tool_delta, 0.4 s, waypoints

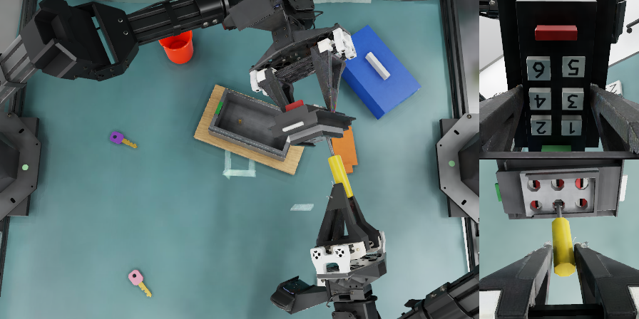R 133 556 74, -16 -7 99, -57 -81 -15, 15. L 99 564 188, 18 -3 -98, -79 60 -16, 48. Camera 769, -1 98 21, 100 1 0

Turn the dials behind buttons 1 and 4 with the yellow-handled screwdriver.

R503501500500501449485 L500500500500500500456
